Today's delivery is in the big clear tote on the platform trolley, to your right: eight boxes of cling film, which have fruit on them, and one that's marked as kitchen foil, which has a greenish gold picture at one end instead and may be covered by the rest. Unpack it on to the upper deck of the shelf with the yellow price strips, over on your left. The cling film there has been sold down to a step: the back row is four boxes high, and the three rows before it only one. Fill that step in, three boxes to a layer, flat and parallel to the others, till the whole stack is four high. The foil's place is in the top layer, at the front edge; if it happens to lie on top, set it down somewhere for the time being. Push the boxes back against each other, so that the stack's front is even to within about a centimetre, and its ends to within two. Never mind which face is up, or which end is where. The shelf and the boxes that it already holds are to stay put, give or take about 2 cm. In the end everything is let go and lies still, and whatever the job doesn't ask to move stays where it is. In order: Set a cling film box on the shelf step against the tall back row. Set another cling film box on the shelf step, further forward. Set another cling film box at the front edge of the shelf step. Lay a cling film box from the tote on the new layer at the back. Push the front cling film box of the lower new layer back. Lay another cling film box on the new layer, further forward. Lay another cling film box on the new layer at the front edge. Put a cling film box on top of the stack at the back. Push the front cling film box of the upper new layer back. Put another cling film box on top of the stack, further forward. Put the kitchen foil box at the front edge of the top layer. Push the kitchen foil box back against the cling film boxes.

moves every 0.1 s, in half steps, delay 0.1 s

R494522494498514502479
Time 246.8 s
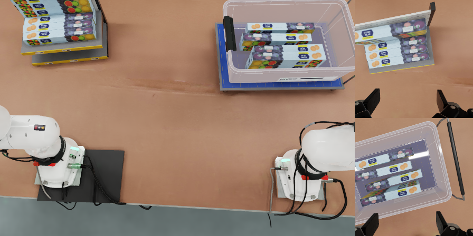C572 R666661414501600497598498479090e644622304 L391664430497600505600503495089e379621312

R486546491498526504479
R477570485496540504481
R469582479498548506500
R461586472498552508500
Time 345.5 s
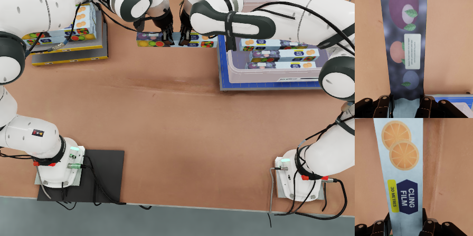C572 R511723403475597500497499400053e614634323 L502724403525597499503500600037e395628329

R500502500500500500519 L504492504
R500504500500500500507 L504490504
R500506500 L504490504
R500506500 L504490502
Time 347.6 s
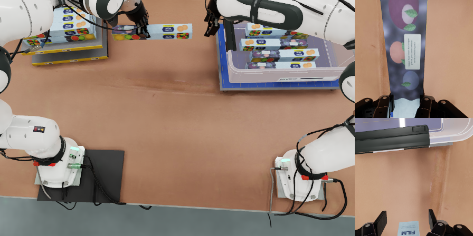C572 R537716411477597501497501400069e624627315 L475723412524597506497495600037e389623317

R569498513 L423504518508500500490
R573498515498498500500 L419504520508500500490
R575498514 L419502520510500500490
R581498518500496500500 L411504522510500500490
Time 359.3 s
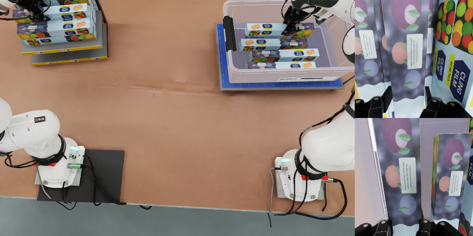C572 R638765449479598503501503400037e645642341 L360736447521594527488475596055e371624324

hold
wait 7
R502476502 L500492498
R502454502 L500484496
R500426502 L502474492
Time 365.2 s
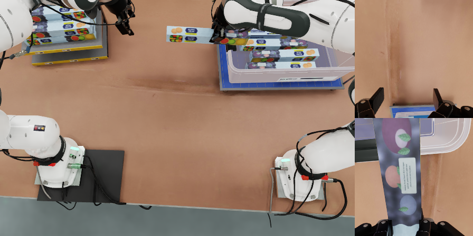C572 R540719403473596499498498400037e626624308 L465709407527596504502495600080e387620302

R420514508 L582502500492500502500
R415512516 L584506500492500502500
R405512521 L596510497492500502500
R419512522 L580510502492500502500
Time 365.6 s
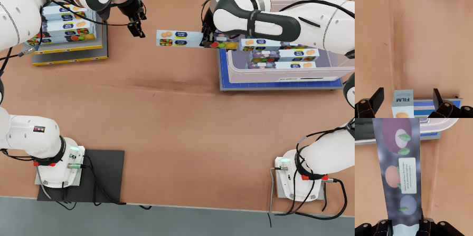C572 R530720400474596499498499400037e623626310 L476708404527596502503497600080e389621307

R423514526 L580522508494500502500
R429514527 L579536514
R431512529 L583544516
R443510527 L573538519
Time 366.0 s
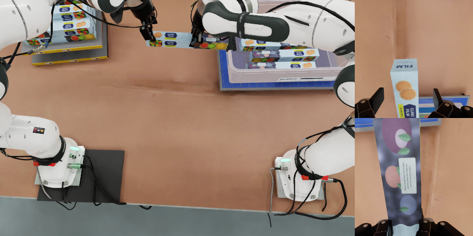C572 R521721399474596499498498400037e619628315 L485710401525597500505499600080e390622312

R451508524 L567536519
R459508524 L557532521
R465508522 L551528524
R469508520 L547526522
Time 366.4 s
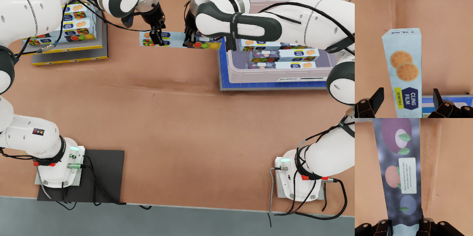C572 R514721400473596499498499400037e616631318 L493717401525597498505500600080e392624320

R473508519 L543522520
R481508519 L539518520
R487506519 L537516520
R491506516 L535514520
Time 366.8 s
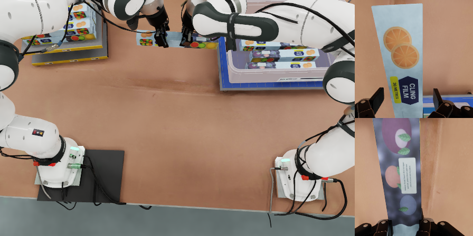C572 R512722401473596500498499400037e615632319 L497720401525597498505501600080e393626323

R493506516 L535514520
R493506514 L535514520
R491506514 L531512521
R490504510 L525508521
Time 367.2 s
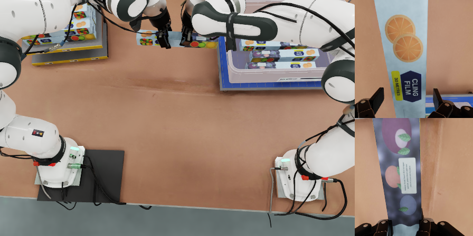C572 R512722402474597500497499400037e615632320 L499722401525597498505501600080e394626325

R492502506 L521506521
L519504521
L519504521
R504496498 L519504521
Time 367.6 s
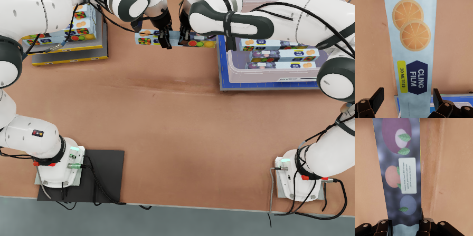C572 R510723403475597499497499400037e613634323 L500722401525597498505501600080e395627327

R506496496 L517504517
R506498498 L515504511
R506498498 L508502506
R506498498
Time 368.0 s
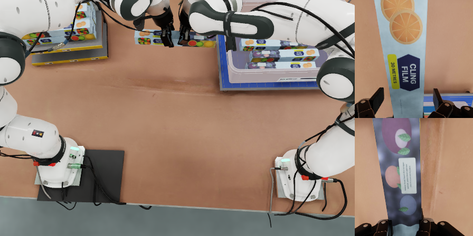C572 R510723403475597499497499400037e613634323 L502723403525597499503500600080e395628329

R506498498
R506498498 L496496496
R506498498 L496496496
R506498498 L494498498
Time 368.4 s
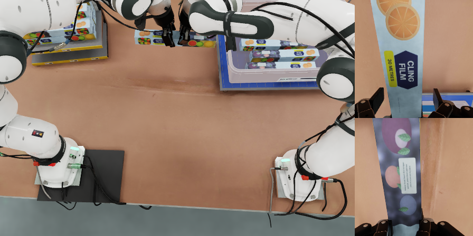C572 R510723403475597499497499400037e613634323 L503723404526597499503501600080e396629330

R506498498 L494498498
R506498496 L492498498
R506498496 L492498498
R504500496 L492498498
R504500496 L492498498
L492498498
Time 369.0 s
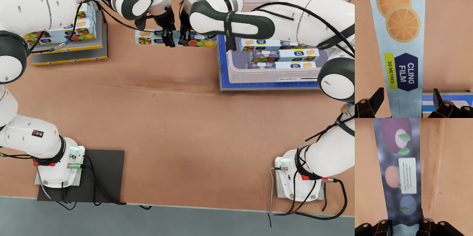C572 R510722403475597500497499400037e614634322 L503723404526597499504500600080e396629330

L492498498
L492500498
L494502498
L496502498
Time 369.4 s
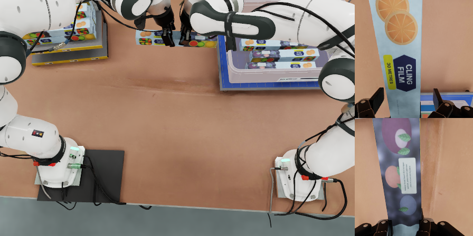C572 R511722403475597500497499400037e614634322 L503722404526597499503500600080e395628330

hold
hold
hold
hold
L500500500500500500460
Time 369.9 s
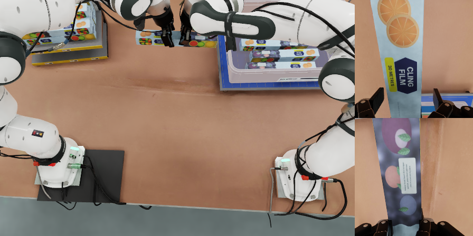C572 R511722403475597500497499400037e614634322 L502723403525597499503500600080e395628329

L500500500500500500460
L500500500500500500460
L500500500500500500460
L500500500500500498460
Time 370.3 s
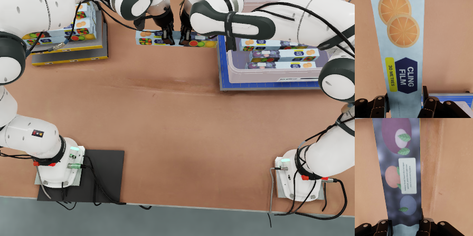C572 R511722403475597500497499400037e614634322 L502723403525597499503500600044e395628329

R496500498 L500500502500500498460
R496500498 L500502502500500498463
R496502498 L500502502500500498463
R496502498 L500502502500500498463
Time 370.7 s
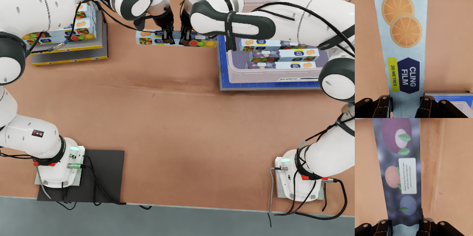C572 R511722403475597500497499400037e614633322 L502722403525597499503500600038e395628329

R496502498
R496502498
R496502498
R496500498
R496500498500500502540
R496500498500500502540
R496500498500500502540
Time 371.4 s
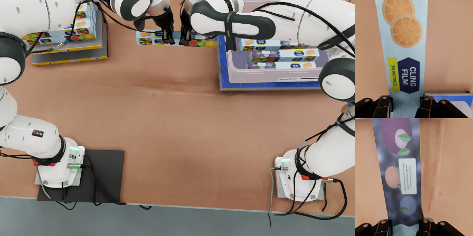C572 R511722403475597500497499400037e614633322 L502723403526597499503500600037e395628329

R498500500500500502532 L504496500
R502502502500500500519 L508492496
R504502504498500500507 L512490493
R506502504 L512490493
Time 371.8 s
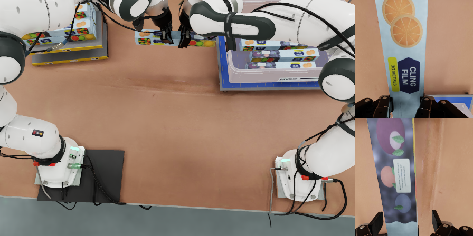C572 R510722402474597500497499400078e614633322 L501724404526597500503500600037e395628329

R506502504 L512490493
R506502504 L508492496
R504502504 L504496496
hold
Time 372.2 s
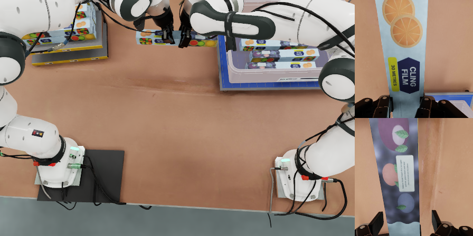C572 R510722403474597500497499400078e614633322 L502723404526596500503499600037e395628329

hold
hold
R520484497 L476500505500498502490
R540464498 L455500514
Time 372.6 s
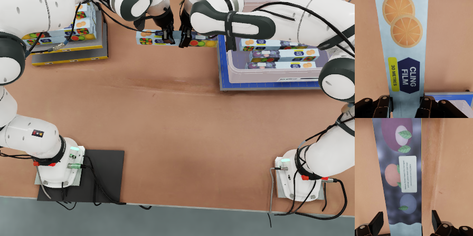C572 R511722403474597500497499400078e614633322 L502723403526596499504500600037e395628329

R568452497500500500487 L429500521504496502490
R588444496502500498487 L407502526508496502490
R604446489502502498488 L395506525510494502490
R611466483 L393506523512494501490
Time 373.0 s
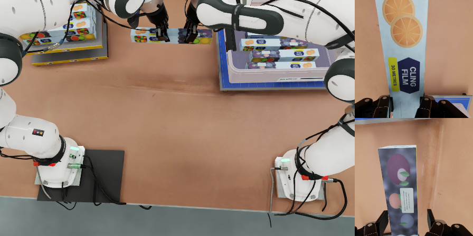C572 R516718404473596498498498400065e617632320 L497722406527596499503500600037e394627327

R613486481500500496500 L393506523512494501490
R615504478 L395506523512494501490
R589510482 L421506516510496500490
R587512482 L421506516510496500490
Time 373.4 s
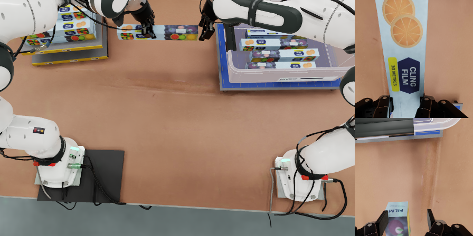C572 R530713404474596498498497400065e623627313 L483722410527596503501497600037e390624320

R589510484 L419508518510496500490
R599510485 L409508522510496502490
R582506488502502498500 L425508518510496502490
R586506488 L423506518510496502490
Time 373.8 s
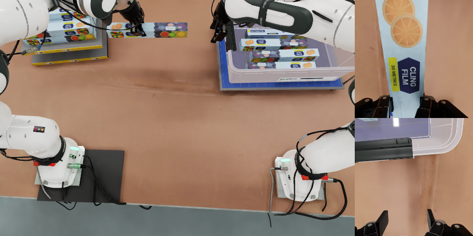C572 R544716403475597496499496400065e627624307 L471722413527596506499494600037e388622314

R587506486502500498500 L421506518510496500490
R597508483 L409506520510494500490
R579506486 L423508518510496502490
R583506484502502496500 L419508518510496502490
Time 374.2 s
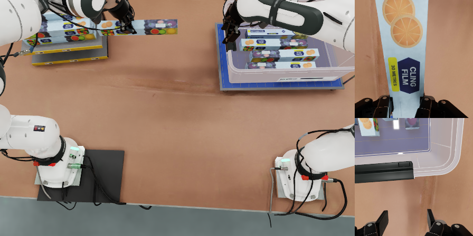C572 R556717403475597496499496400065e629622303 L460722416528596509497491600037e387621311

R587506482 L419506518510496502490
R597508481500500496500 L411506520510494502490
R579504482 L427506516510496502490
R583504484 L423508516510496502490
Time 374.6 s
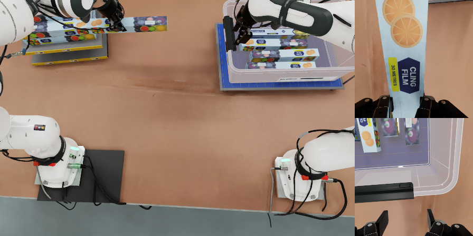C572 R567719402476597496500495400065e632621299 L450722420528595513495488599037e386621308

R585504484 L421508516510496502490
R595506481500500498500 L411508518510496502490
R579504482 L427508514508496502490
R581504482 L423506516508496502490
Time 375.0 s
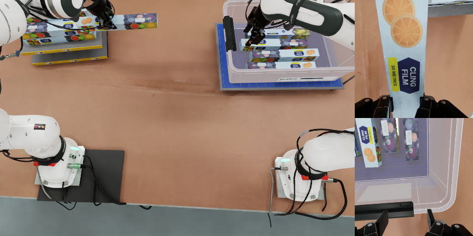C572 R577720402477597495500495400065e634621296 L441723422528595516494485599037e385620306

R583506482 L421506516508496502490
R593508482500500498500 L411508518510496502490
R575504482 L427508514508496502490
R579504482 L422510512508496502490
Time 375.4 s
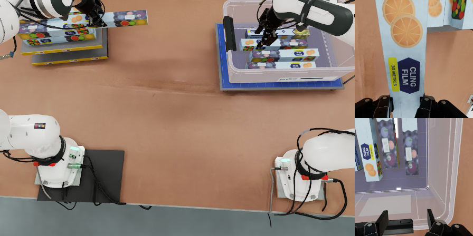C572 R589721401477597494500494400065e636620294 L430723426528594519493483598037e384620304

R583504482500500496500 L420510512508496502490
R593508482 L413510514510496502490
R577506482 L426508510508496504490
R581512484 L424510508508496504490
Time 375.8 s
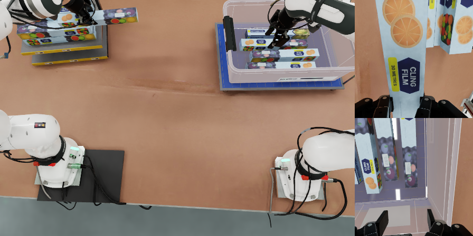C572 R602723401477597493501493400065e637620292 L418723429528593522491480597037e382620304

R585518484500500494500 L422510508508496502490
R595524483500498494500 L412512510508496502490
R579520484500498492500 L426512506506496502490
R577532484500498492500 L422514504
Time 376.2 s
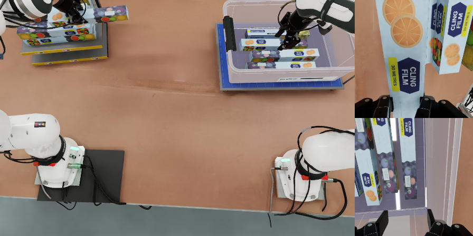C572 R613725400476597493501493400065e639620291 L407724431528593525489477597037e381620303

R575544486500498490500 L422516502
R582558488500498490500 L412518502
R568550493502500490500 L430518501
R562564499502500492500 L428520499
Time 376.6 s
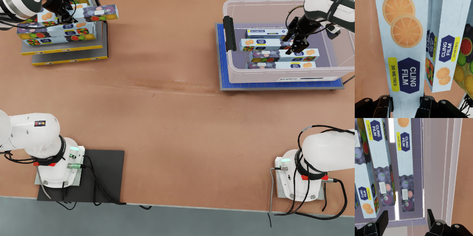C572 R622730398476597491501491400065e640620292 L396724432527592527488475596037e380620304

R554578503502498492500 L426524498
R554594505502498492500 L416528498
R544580508502498492500 L432528497
R538584508502500492500 L430530499
